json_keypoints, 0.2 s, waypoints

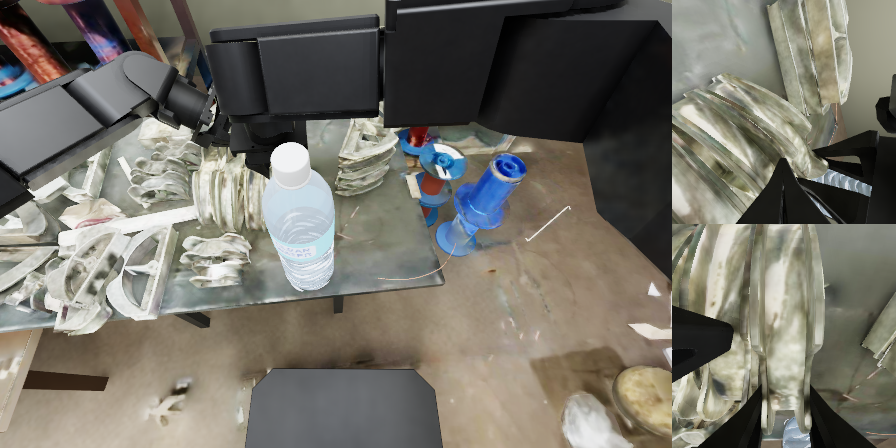R 533 118 79, 1 -1 -100, 11 -99 1, 30. L 585 158 95, -4 -80 -60, -38 -54 75, 0. Base. Camera 219 25 456, 50 0 -87, 1 -100 0
{"right": {"points": [531.7, 119.2, 199.1, 530.5, 142.4, 78.7, 535.9, 92.8, 79.5]}, "left": {"points": [589.7, 254.5, 167.0, 581.2, 153.0, 102.9, 588.9, 163.7, 87.9]}, "base": [0.0, 0.0, 0.000]}

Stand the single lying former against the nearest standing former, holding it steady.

{"right": {"points": [527.4, 123.0, 193.9, 526.3, 131.6, 73.8, 528.6, 111.7, 74.0]}, "left": {"points": [590.0, 258.1, 159.6, 583.0, 157.6, 93.8, 590.2, 168.8, 78.9]}, "base": [0.0, 0.0, 0.001]}
